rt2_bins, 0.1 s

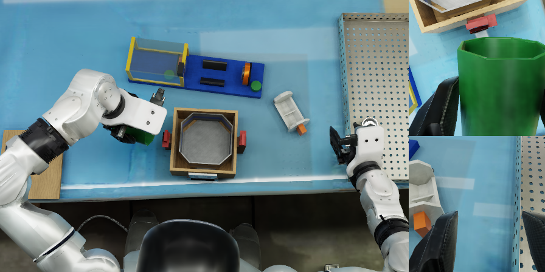R 337 -283 86, 83 24 -50, 26 -96 -3, 47. L 276 130 162, -6 -26 -96, -97 24 0, 52. Camera 81 -17 955, 24 2 -97, 10 -99 0

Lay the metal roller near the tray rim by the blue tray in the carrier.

0 128 122 126 127 134 125 110 128 128 128 128 128 128 132
